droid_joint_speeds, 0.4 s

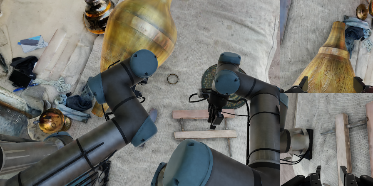R joints 70 -81 113 -82 -104 72, 309 -286 131, -67 -2 -74, 74 6 -67, 40. L joints 41 -100 110 -93 -69 -43, 425 111 272, 20 32 -93, 8 94 34, 87. Camera 131 -29 1030, 30 9 -95, 13 -99 -5

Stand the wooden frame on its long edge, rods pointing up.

[-0.63, -1.01, 1.03, -1.13, 0.50, -0.87, 0.09, 0.00, 0.00, 0.00, 0.00, 0.00, 0.00, 0.01]
